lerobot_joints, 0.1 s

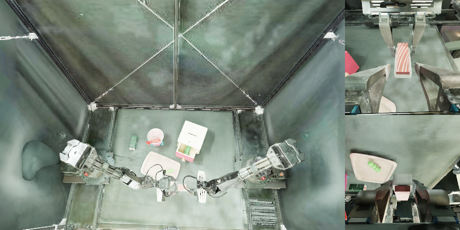R joints 24 -6 41 -43 22 60, -112 -80 126, 0 64 -77, -100 0 0, 33. L joints -21 6 35 -56 -23 44, -111 -21 157, -1 -89 -46, -100 1 0, 40. Camera -221 -1 1237, 44 1 -90, 3 -100 0
{"right_j1.pos": 23.7, "right_j2.pos": -5.7, "right_j3.pos": 41.3, "right_j4.pos": -42.6, "right_j5.pos": 22.5, "right_j6.pos": 59.6, "right_grip.pos": 65, "left_j1.pos": -21.2, "left_j2.pos": 6.2, "left_j3.pos": 35.4, "left_j4.pos": -55.7, "left_j5.pos": -23.3, "left_j6.pos": 44.0, "left_grip.pos": 78}

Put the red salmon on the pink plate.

{"right_j1.pos": 23.7, "right_j2.pos": -5.7, "right_j3.pos": 41.3, "right_j4.pos": -42.6, "right_j5.pos": 22.5, "right_j6.pos": 59.6, "right_grip.pos": 41, "left_j1.pos": -20.2, "left_j2.pos": 8.0, "left_j3.pos": 33.9, "left_j4.pos": -53.3, "left_j5.pos": -22.5, "left_j6.pos": 42.1, "left_grip.pos": 79}
